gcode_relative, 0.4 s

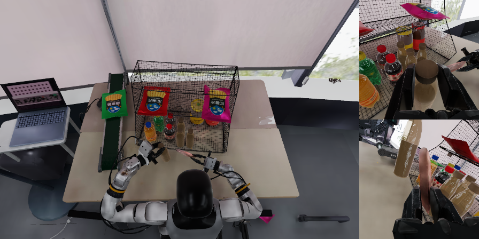R 271 -23 148, 44 90 -4, 83 -38 42, 10. L 289 121 247, 65 -74 -19, -75 -66 2, 26. Camera -156 47 1129, 55 -1 -83, -4 -100 -1

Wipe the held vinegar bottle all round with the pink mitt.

T1 G91 G1 X17.4 Y1.2 Z27.0 A-7.5 B-12.5 C-6.0 S0.0
T2 G91 G1 X-1.7 Y6.7 Z0.1 A0.3 B-0.1 C3.6 S0.0
